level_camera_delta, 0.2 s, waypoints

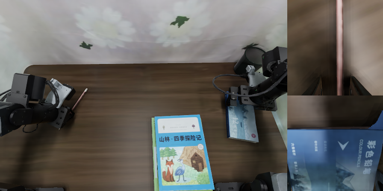R 370 540 240, 2 99 10, 99 0 -13, 98. L -268 551 209, 15 92 37, 92 0 -39, 33. Camera 565, 1 89 45, 100 -1 0

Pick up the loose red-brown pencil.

R500503495498500501501 L502499501500501499499
